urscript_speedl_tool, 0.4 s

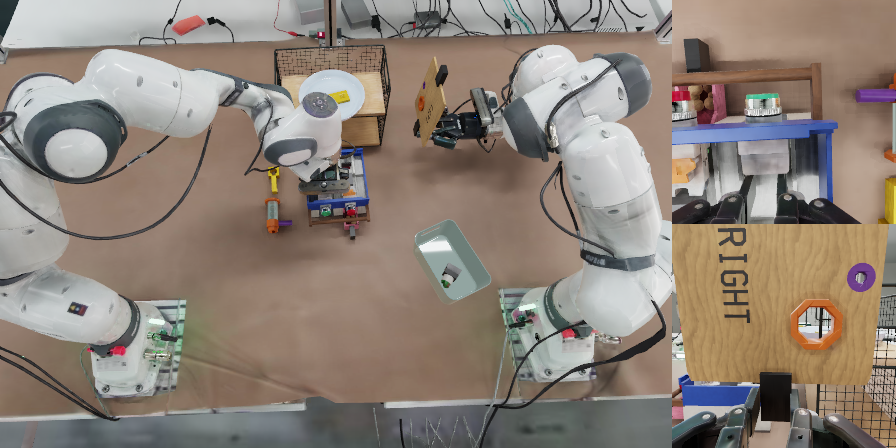R 228 918 693, -100 0 -7, -7 0 100, 26. L -40 978 541, 0 100 -1, -100 0 -5, 17. Camera 1055, -1 91 40, 100 1 0

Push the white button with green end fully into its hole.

speedl(in_tool([0.000, 0.000, 0.000, 0.00, 0.00, 0.00]), a=5) # right
rq_move(255) # right
speedl(in_tool([0.000, -0.001, -0.001, 0.00, 0.00, 0.00]), a=5) # left
rq_move(205) # left
